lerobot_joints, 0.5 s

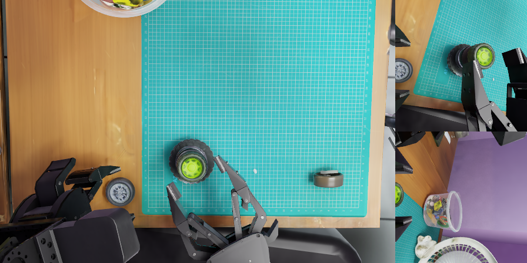R joints -6 -26 79 -69 -23 -39 -35, 328 -7 92, 86 49 -14, 49 -87 0, 54. L joints -22 49 -72 -109 22 41 -16, 292 93 34, 14 -48 -87, -97 -26 -1, 56. Camera 453 6 712, -12 -2 -99, 1 -100 2
{"right_j1.pos": -6.1, "right_j2.pos": -26.4, "right_j3.pos": 79.3, "right_j4.pos": -69.4, "right_j5.pos": -22.9, "right_j6.pos": -39.0, "right_j7.pos": -34.8, "right_grip.pos": 51, "left_j1.pos": -21.8, "left_j2.pos": 48.7, "left_j3.pos": -72.3, "left_j4.pos": -109.1, "left_j5.pos": 22.4, "left_j6.pos": 40.9, "left_j7.pos": -16.1, "left_grip.pos": 54}

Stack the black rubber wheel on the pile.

{"right_j1.pos": -8.6, "right_j2.pos": -43.2, "right_j3.pos": 79.5, "right_j4.pos": -101.1, "right_j5.pos": -43.5, "right_j6.pos": -13.0, "right_j7.pos": -35.6, "right_grip.pos": 54, "left_j1.pos": -21.1, "left_j2.pos": 46.9, "left_j3.pos": -73.1, "left_j4.pos": -104.9, "left_j5.pos": 21.3, "left_j6.pos": 38.1, "left_j7.pos": -16.4, "left_grip.pos": 54}
